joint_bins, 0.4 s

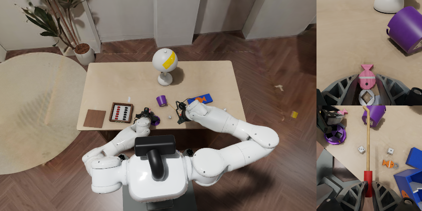R joints -16 -16 1 -129 103 58 -34, 366 -182 156, 33 15 -93, 62 -78 10, 12. L joints 67 -62 -29 -95 -61 22 47, 480 35 12, 74 -16 -65, -20 -98 0, 25. Camera -133 0 1251, 47 -3 -88, -6 -100 0

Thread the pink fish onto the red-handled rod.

128 128 128 128 128 128 128 0 126 116 94 117 72 154 155 44
